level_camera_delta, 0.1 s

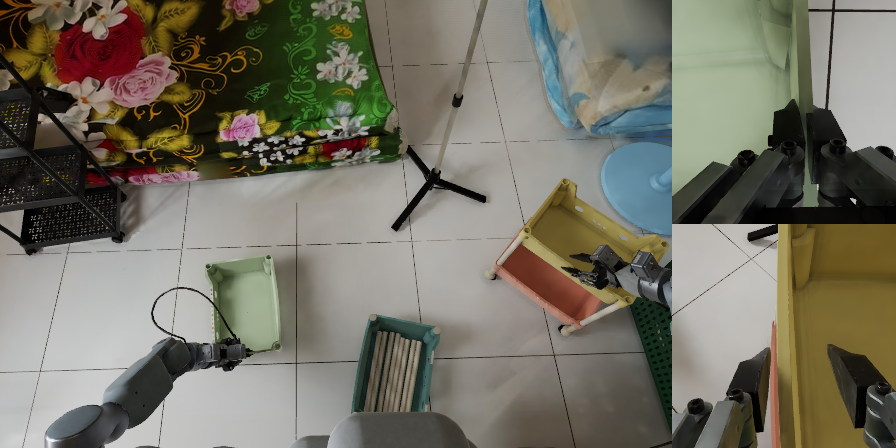R 581 1157 422, -43 75 50, 65 -13 75, 39. L -282 1449 247, 55 82 19, 15 12 -98, 3. Camera 1532, -2 91 42, 100 2 0

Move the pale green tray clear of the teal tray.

R500510500500500500501 L500508498500500500497
